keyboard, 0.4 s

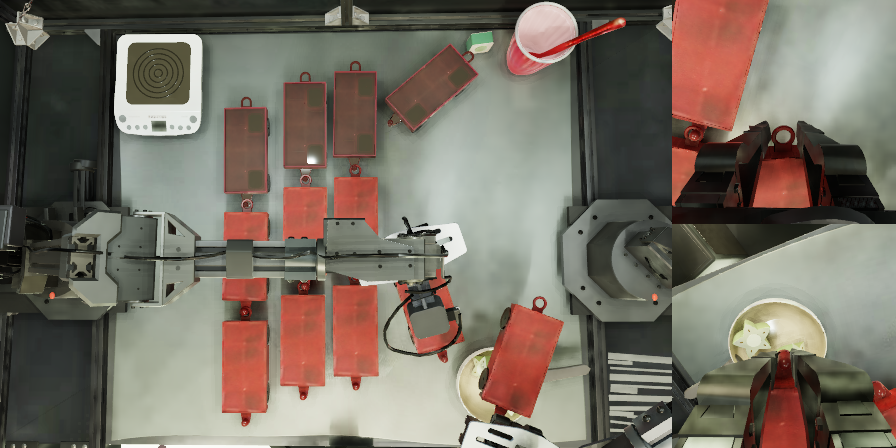R 220 727 -242, 1 100 0, -94 1 34, 8. L 91 757 21, 12 99 6, 94 -13 33, 21. Camera 850, -3 100 7, 100 3 0

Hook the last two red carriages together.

R> a65 r5 s38 q15 x8 L> d16 f44 w37 e14 x21
